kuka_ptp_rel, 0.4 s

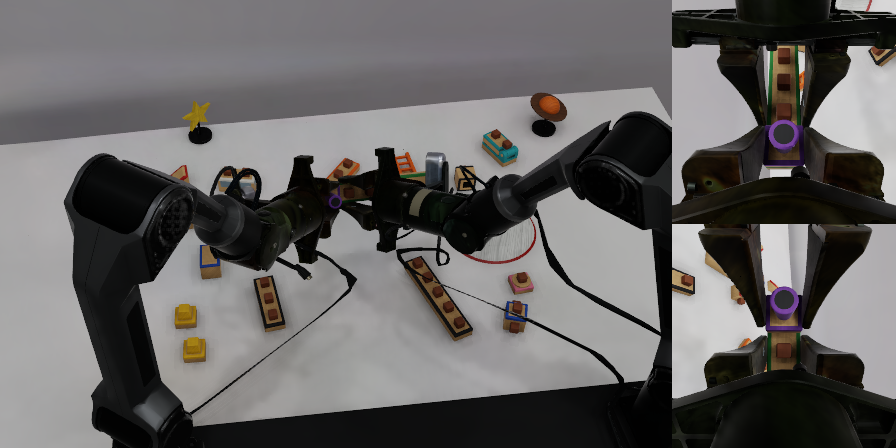R joints 41 113 -50 3 -36 109, 360 38 189, 67 64 -38, 52 -3 86, 31. L joints -37 97 -34 -6 -29 -101, 341 71 201, 73 -51 -46, -52 3 -85, 31. Camera -489 151 1047, 68 -7 -73, -11 -99 0

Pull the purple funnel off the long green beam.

R: PTP_REL {A1 0.96, A2 -0.60, A3 -0.01, A4 -0.97, A5 -1.04, A6 0.25}
R: GRIP(0.0)
L: PTP_REL {A1 0.23, A2 -0.25, A3 0.72, A4 -2.08, A5 0.47, A6 0.60}
L: GRIP(0.0)
